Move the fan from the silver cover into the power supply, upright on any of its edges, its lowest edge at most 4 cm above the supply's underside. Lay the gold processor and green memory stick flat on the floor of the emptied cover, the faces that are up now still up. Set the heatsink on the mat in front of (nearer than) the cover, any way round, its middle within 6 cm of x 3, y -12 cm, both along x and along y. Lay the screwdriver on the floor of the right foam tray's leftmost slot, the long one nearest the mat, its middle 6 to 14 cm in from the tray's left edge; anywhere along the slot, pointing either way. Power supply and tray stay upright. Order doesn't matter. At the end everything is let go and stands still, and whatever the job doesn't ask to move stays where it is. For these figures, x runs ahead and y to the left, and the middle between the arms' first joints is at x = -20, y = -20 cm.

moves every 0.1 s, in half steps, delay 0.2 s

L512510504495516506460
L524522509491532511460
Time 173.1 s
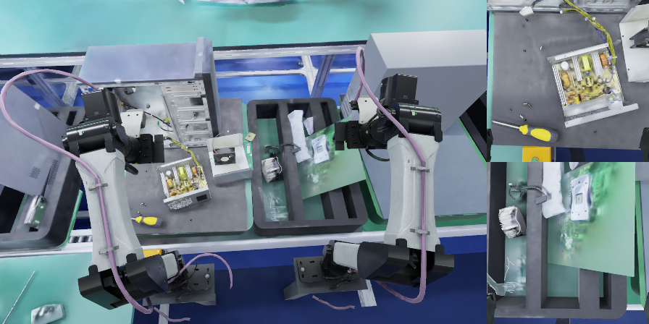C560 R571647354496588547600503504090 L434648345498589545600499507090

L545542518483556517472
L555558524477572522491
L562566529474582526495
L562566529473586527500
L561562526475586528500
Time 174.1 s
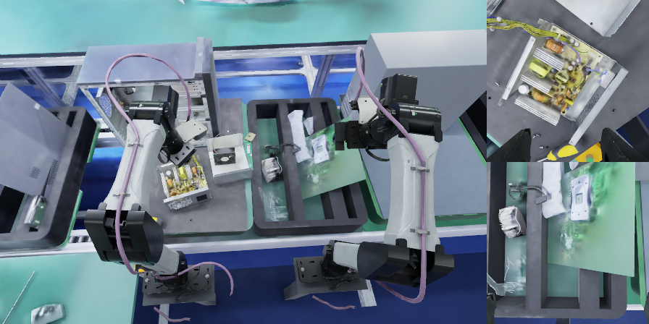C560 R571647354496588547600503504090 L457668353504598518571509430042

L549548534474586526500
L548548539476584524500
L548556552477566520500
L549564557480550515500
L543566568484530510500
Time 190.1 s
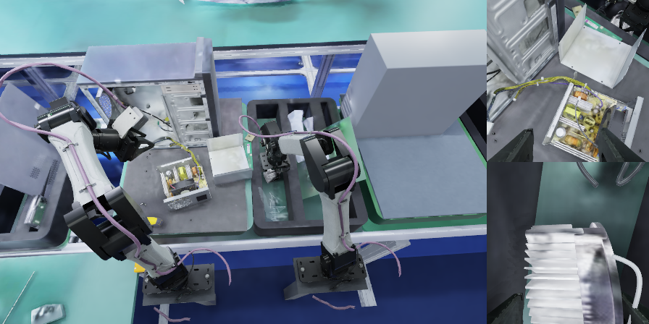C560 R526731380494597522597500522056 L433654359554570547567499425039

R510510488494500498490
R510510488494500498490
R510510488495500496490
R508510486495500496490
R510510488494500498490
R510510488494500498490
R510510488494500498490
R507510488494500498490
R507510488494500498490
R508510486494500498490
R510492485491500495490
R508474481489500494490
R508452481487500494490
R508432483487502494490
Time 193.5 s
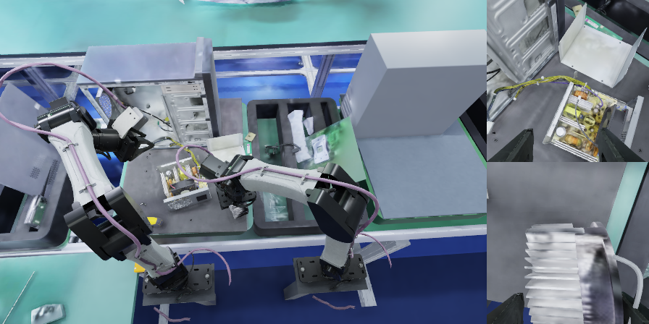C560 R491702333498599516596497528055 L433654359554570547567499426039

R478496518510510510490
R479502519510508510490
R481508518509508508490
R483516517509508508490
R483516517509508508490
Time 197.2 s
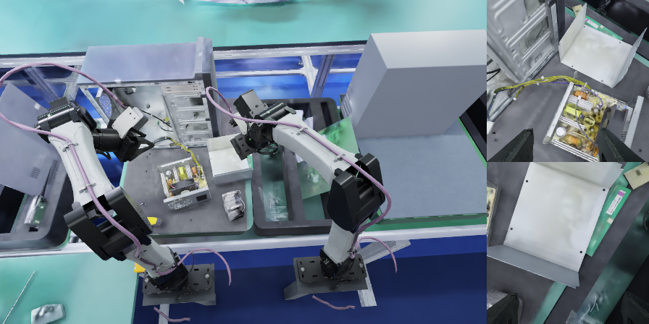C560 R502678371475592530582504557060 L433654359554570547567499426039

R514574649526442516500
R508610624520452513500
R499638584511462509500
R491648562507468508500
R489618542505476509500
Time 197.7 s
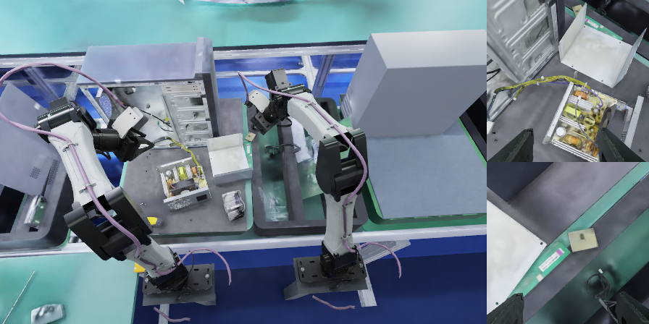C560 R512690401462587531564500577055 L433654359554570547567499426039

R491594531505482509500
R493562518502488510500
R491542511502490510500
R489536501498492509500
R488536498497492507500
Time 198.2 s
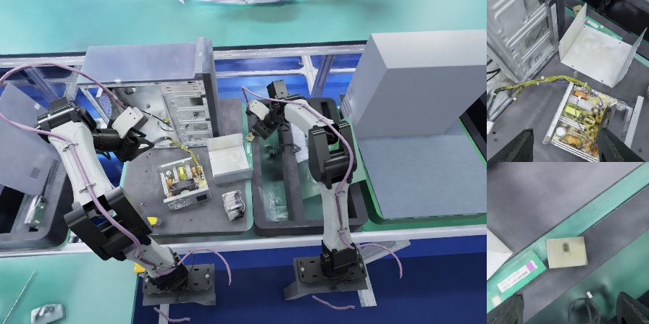C560 R512706408459586529556499583055 L433654359554570547567499426039

R491538495495494506500
R491538495495494506500
R494534495496496505500
R497524495
R498508499
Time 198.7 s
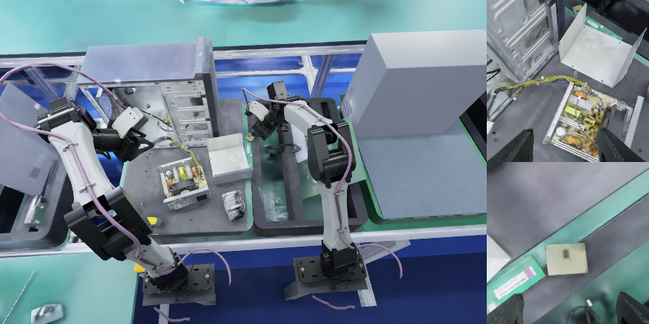C560 R511708408456585528554500584055 L433654359554570547567499426039

hold
R500496503
hold
hold
hold
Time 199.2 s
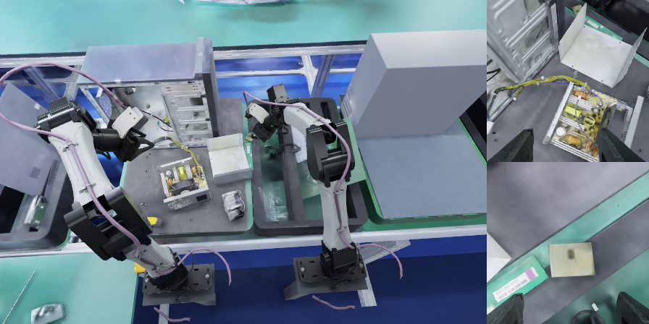C560 R511710408455585527553501585055 L433654359554570547567499426039

R489512504498492499500
R477526510494484498500
R464536525497480497500
R457540532500478497500
R469542513500484497500
R477540497497488497500
R483534486496492499500
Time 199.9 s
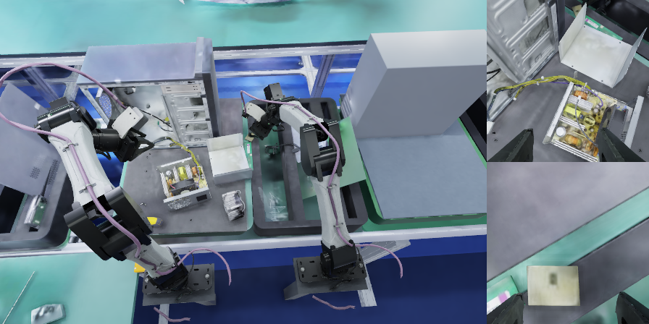C560 R508716414454585525547500588055 L433654359554570547567499426039

R486528489497494500500
R486528489
R486530489
R487526487
R488520490
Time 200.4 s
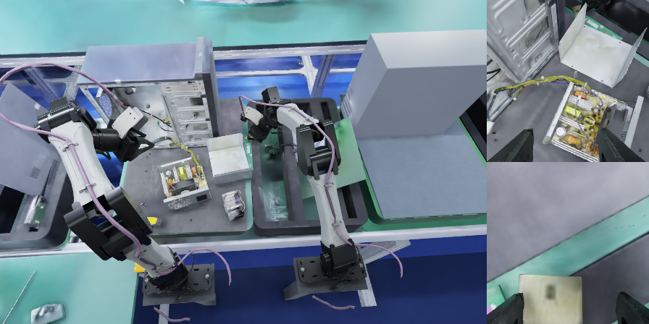C560 R507722414453585523544500590055 L433654359554570547567499426039

R488520490
R489520488
R489520488497496497495
R489520488497498497495
R492520491497498497494
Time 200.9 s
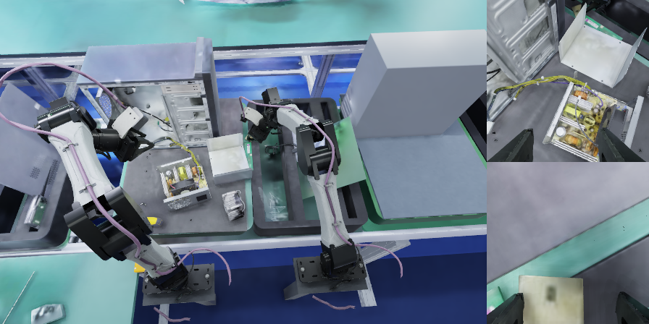C560 R507722414452585523544500590054 L433654359554570547567499426039

R495520491495498496494
R499520492495500496494
R501518493497500495494
R501518496497500495494
R501518496498500496494
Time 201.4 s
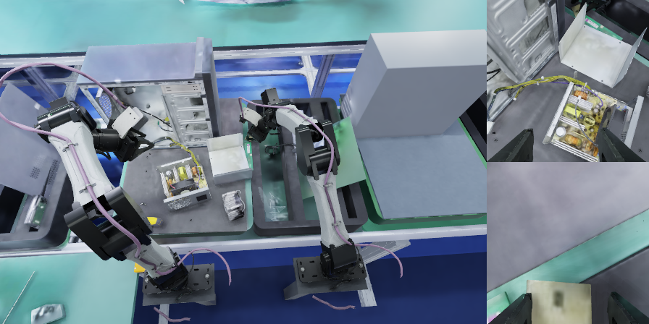C560 R505722413451584522543501590044 L433654359554570547567499426039

R503516497498500496494
R503516500498500496494
R503516500498502496494
R504516501499502494494
R506516499499502494494
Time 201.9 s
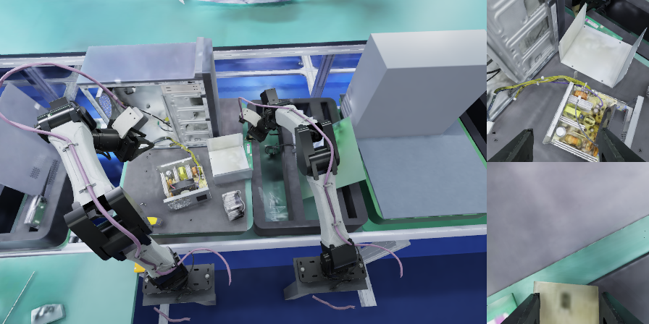C560 R505722413450584521542502591035 L433654359554570547567499426039

R506516499498502496494
R505516497497502495494
R507516495497502495494
R507518495497502495494
R508518493497502495494
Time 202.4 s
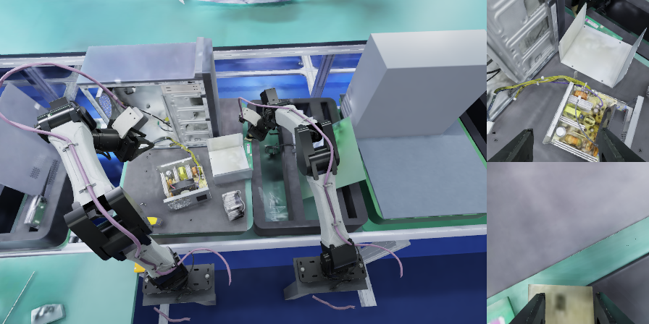C560 R504722413450584522542501591028 L433654359554570547567499426039

R506518492494502495494
R508518491494502495494
R506518489494502495494
R507518488494502495494
R507518488494502495495
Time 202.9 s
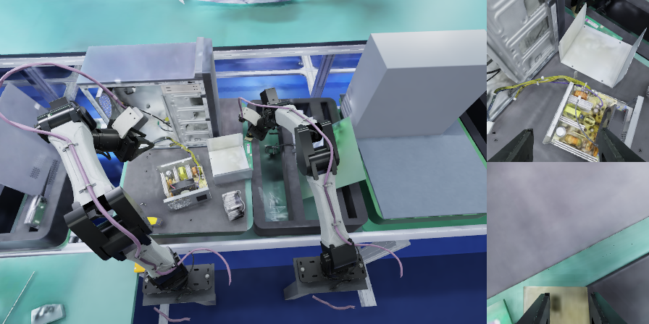C560 R504722414450584523542500591023 L433654359554570547567499426039

R507518488492502494495
R508520486492502494507
R507520485492500494500
R507520485492500494500
R507518485492500494500
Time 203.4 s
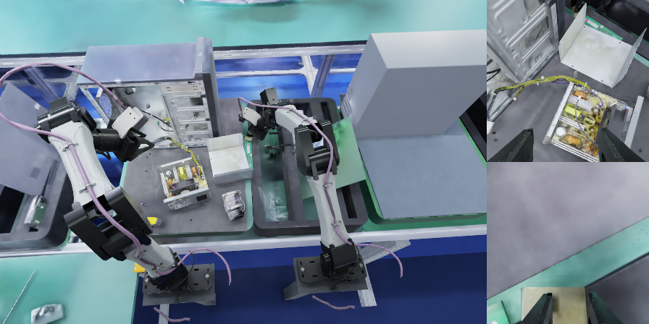C560 R504722414450584524542499591020 L433654359554570547567499426039

R507518485492500494500
R507518485492500494500
R507518485492500494500
R507518485492500494500
R507518485492500494500
R507518485491500495500
R507518485492500494500
R507518485492500494500
R507518485492500494500
R507512485491500495514
R506506487489500494505
R503500487487500494500
R503494484485500496495
R503468500494504498500
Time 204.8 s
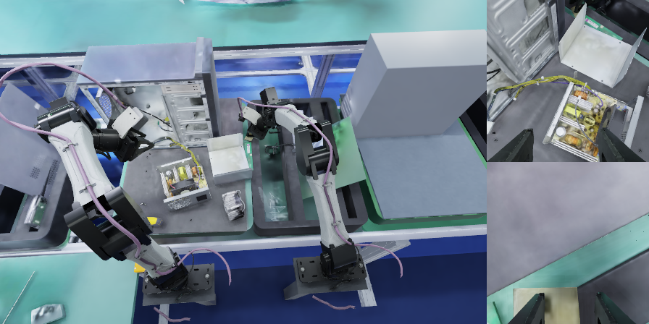C560 R504722415452584524543499591028 L433654359554570547567499426039

R502444514503508500500
R512438504502528504500
R524434496498546509500
R538434482494564513500
R547432473490576515500
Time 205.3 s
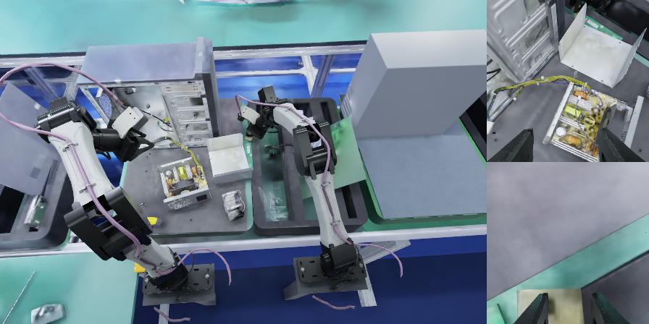C560 R504722415454585524546501589025 L433654359554570547567499426039

R542432467492582517540
R535432466493586518540
R518428458498584519531
R506424451499582520511
R494422457502568520506
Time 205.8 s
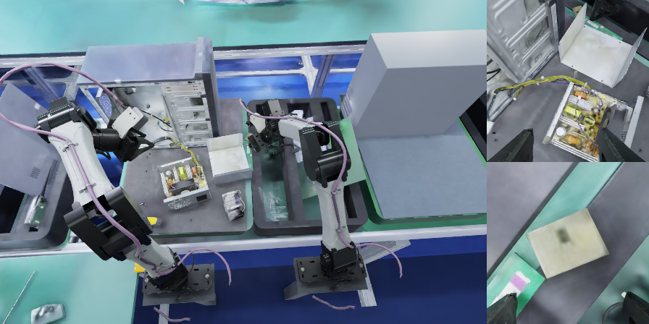C560 R512723403464588531578511561066 L433654359554570547567499426039

R488420473505558519500
R493420505512542517500
R501420524514530514500
R502422532517520514500
R501422531517512511500
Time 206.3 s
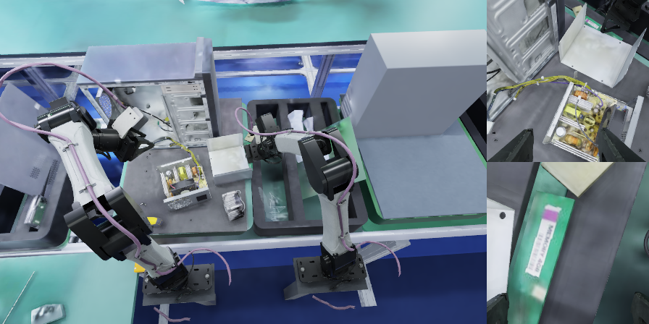C560 R511723390472590534593517532074 L433654359554570547567499426039

R500424528517510511500
R499424527517508511500
R500430526517506508500
R499448520512504507500
R501472511507502503500
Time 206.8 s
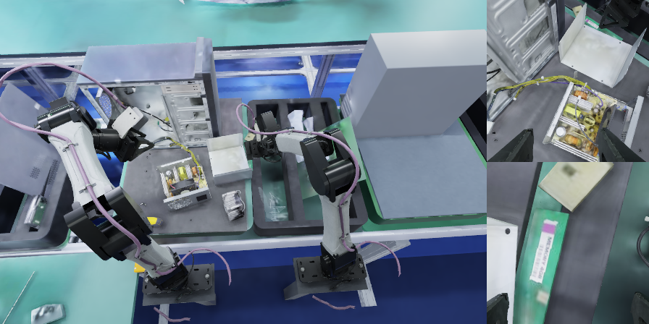C560 R510718392471588539594519528074 L433654359554570547567499426039

R502492504
R504500501
R504500501
hold
hold
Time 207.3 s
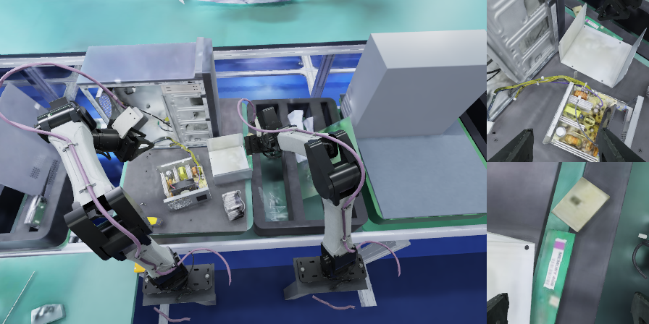C560 R510713393470585543594520528074 L433654359554570547567499426039

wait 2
R500512513
R501524524
R501538537
R499552546
R498558537
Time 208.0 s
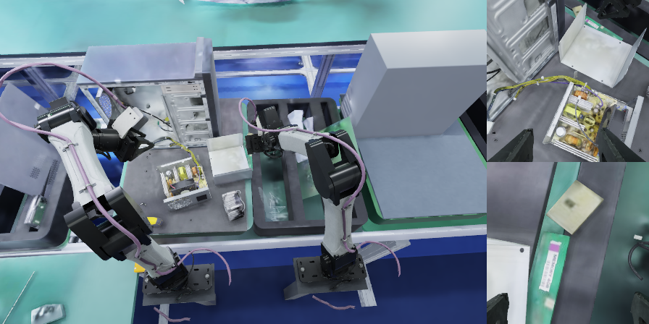C560 R511713395470585544594520527074 L433654359554570547567499426039

R494556526
R490548515500494500500
R487544510500494500500
R488536506499494502500
R490530502497494500500
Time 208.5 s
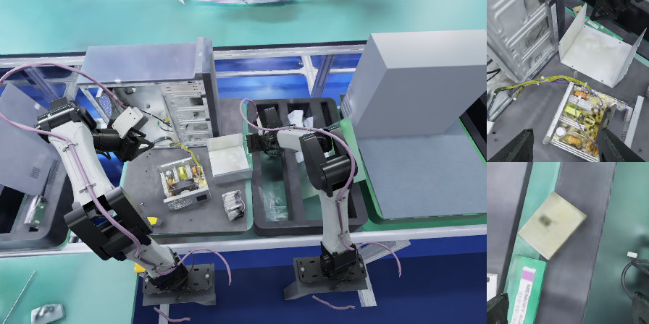C560 R512721400471585544595519525074 L433654359554570547567499426039

R492526501497494500500
R493526499497494500500
R486526499
R481528498
R476522498
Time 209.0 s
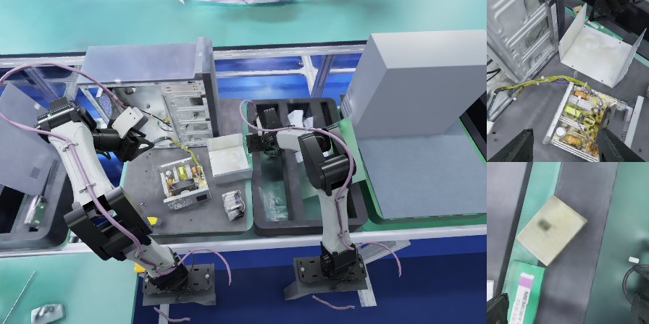C560 R512722401471585545595519526074 L433654359554570547567499426039

R470512502
R473514502
R481526495
R488532493
R491530492
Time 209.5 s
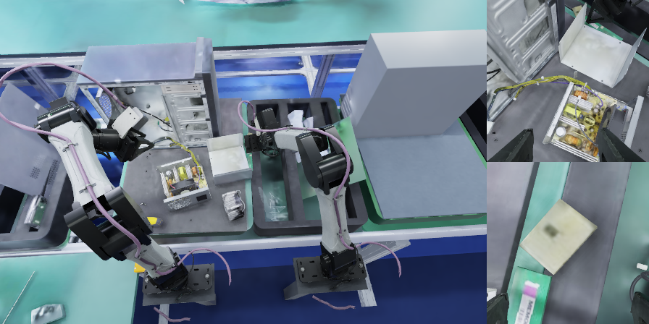C560 R510723402470584545594519527074 L433654359554570547567499426039

R492524491
R491520492
R492520491
R492520491
R492518491
R493514492
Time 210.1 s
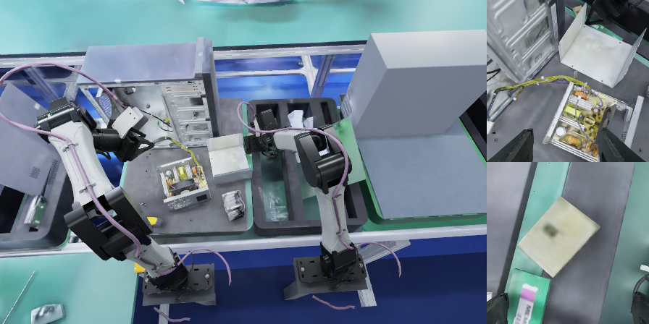C560 R510724402470584545594519527074 L433654359554570547567499426039

R493514492
R495514493
R496514492
R496514492
R499512492
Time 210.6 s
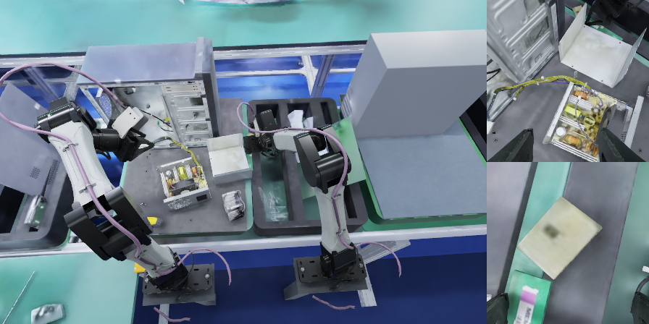C560 R509725402470584545594519527074 L433654359554570547567499426039

R499512492
R499512492
R499512492
R499512492
R500512490
R500512490
R505512494
R509514495
R514514498
R520514501
R523514500
R527514498
R530514498
R534514499497500495500
R535512498497500495500
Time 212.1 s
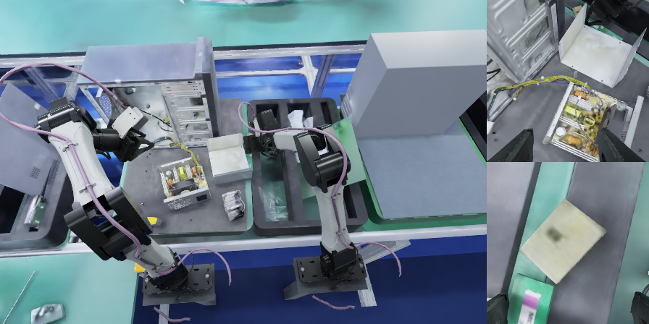C560 R509725402468584544594522528074 L433654359554570547567499426039

R538512497498500493500
R541512497496502492500
R544512497496502492500
R549512496496502492500
R554512497496504492500
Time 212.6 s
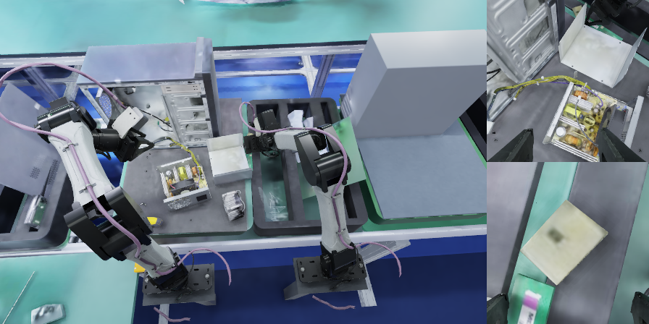C560 R508725402466583544593523530074 L433654359554570547567499426039

R552512496498504490500
R552512496496506489500
R552512496496506489500
R552512496494506488500
R551508494494506488500
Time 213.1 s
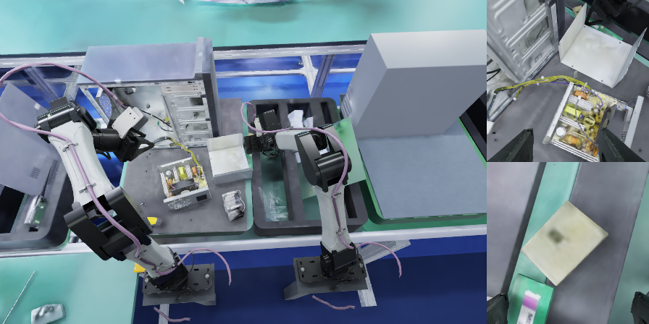C560 R508725403464582544592524531074 L433654359554570547567499426039

R549504493494508488500
R545502492494508488500
R542498493494508488500
R540494488493508487500
R540490486491508485500
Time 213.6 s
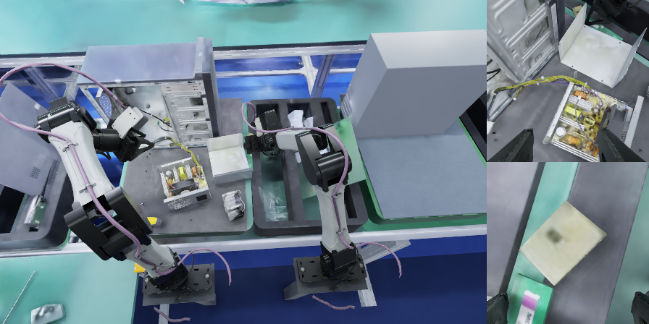C560 R509725403463582543592524532074 L433654359554570547567499426039

R539466490493508487500
R538442494497510488500
R529430477499508489500
R514420463501506493500
R498420458505504497500
R483422461509502502500
R479432478510502503500
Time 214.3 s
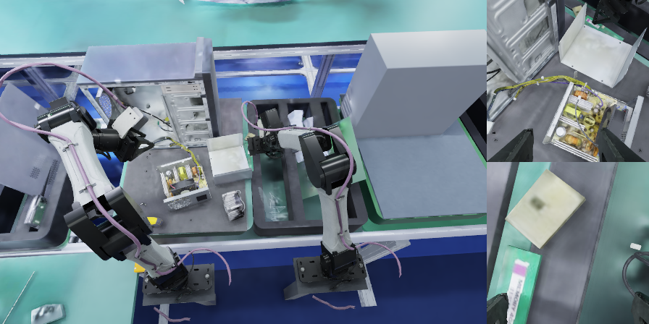C560 R513724398470587539594520528074 L433654359554570547567499426039

R487442494509502505500
R497446510511504506500
R500446513511504506500
R499446514511504506500
R499446514511504506500
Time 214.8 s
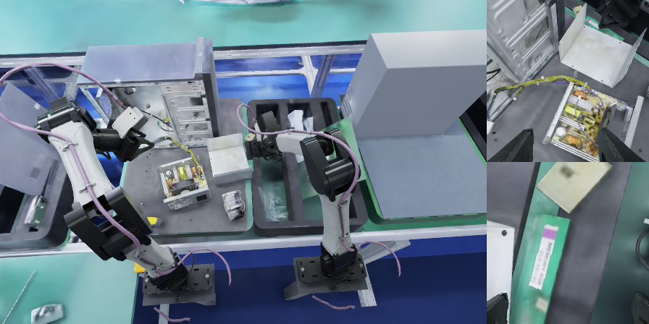C560 R511721392471588538594518529074 L433654359554570547567499426039

R499450514511504506500
R498462512509502505500
R498482506
hold
R500504500
